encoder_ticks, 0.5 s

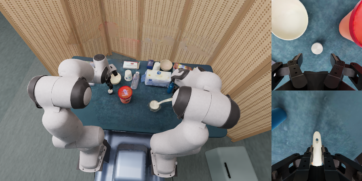R joints 4 -2 -21 -149 20 132 -8, 377 -318 123, -12 32 -94, -93 -36 0, 16. L joints 6 1 -12 -146 -3 149 4, 459 196 125, 2 -4 -100, -79 -61 1, 62. Camera -160 -39 1131, 50 1 -86, 6 -100 2
2090,2021,1809,357,2275,3551,1952,16,2118,2064,1907,391,2012,3738,2091,62

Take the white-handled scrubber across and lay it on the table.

2045,2134,1777,425,2312,3557,1836,0,2114,2120,1910,399,2057,3773,2037,62
